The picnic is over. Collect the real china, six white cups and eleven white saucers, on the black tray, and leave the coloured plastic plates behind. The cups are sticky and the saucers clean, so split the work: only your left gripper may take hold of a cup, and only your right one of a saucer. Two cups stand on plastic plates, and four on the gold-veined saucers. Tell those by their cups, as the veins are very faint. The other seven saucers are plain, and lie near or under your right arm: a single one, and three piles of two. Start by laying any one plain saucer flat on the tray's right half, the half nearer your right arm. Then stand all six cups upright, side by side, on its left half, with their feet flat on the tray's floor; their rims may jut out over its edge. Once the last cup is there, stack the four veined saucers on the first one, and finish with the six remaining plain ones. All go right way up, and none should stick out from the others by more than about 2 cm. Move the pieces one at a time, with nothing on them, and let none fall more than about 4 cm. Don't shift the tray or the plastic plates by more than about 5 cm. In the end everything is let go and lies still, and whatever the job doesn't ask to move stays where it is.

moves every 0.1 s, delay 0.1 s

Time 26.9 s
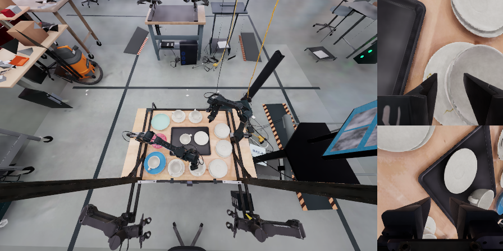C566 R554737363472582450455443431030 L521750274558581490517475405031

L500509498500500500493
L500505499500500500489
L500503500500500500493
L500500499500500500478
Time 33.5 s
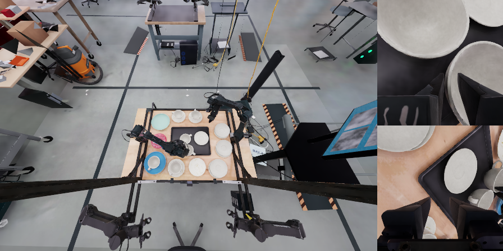C566 R554737363472582450455443431030 L492753304546582535583475450017

hold
L498494501
L497487502
L496479503
L496474502
L497476502500500500515
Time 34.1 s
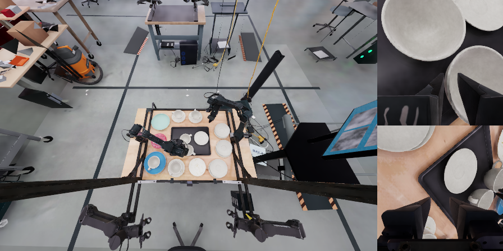C566 R554737363472582450455443431030 L490746305546582535583475450017

L499479501500500500515
L500488500500500500510
L500496500
hold
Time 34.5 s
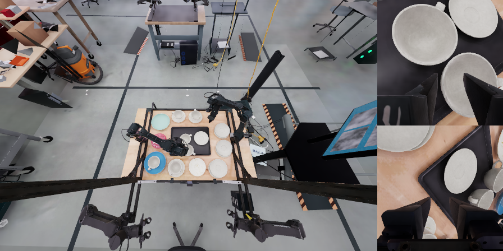C566 R554737363472582450455443431030 L490740305546582535583475450031

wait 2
L498500492499504501500
L488503472496516506500
L475504448493529511500
L463506434491538514500
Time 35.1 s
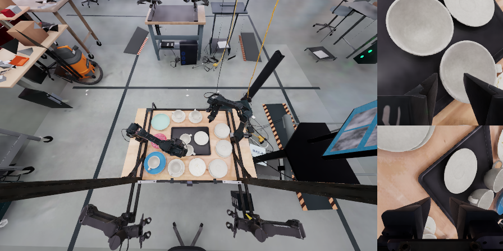C566 R554737363472582450455443431030 L486741295546586521573477435031

L456503434491541513500
L458500446492536510500
L470499464495524506500
L487500486498509503500
